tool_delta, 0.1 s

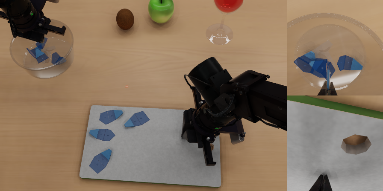R 68 698 273, -37 93 1, 9 5 -99, 0. L -281 635 513, 1 98 19, 95 5 -32, 1. Camera 722, -3 88 48, 100 4 0

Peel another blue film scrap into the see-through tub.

R507503512499504500500 L500500500500500500499
